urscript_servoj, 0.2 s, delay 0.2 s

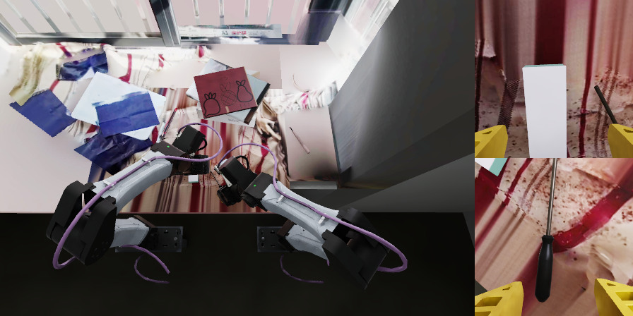R joints 48 69 32 -29 -5 11, 158 -32 44, 20 35 -91, 63 -76 -15, 48. L joints -31 83 45 -38 -2 -34, 238 94 44, 23 -9 -97, 4 -99 10, 68. Camera -38 -43 863, 35 -2 -94, 0 -100 2
servoj([0.8365, 1.2116, 0.5541, -0.5049, -0.0890, 0.1938]) # right
rq_move(123) # right
servoj([-0.5411, 1.4476, 0.7807, -0.6618, -0.0408, -0.5861]) # left
rq_move(69) # left

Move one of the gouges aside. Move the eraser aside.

servoj([0.9138, 1.2855, 0.4165, -0.2085, -0.0198, 0.3161]) # right
rq_move(156) # right
servoj([-0.5258, 1.5217, 0.7164, -0.5699, -0.0215, -0.5659]) # left
rq_move(105) # left
